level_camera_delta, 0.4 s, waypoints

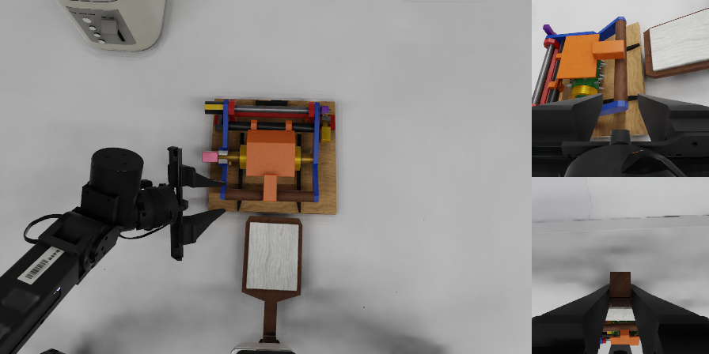R 8 702 -100, 1 84 54, -100 -2 5, 20. L -72 675 131, 77 59 24, -2 40 -91, 40. Camera 759, 0 97 24, 100 0 0

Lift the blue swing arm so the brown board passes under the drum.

R495511510502497497480 L500500500500500500501
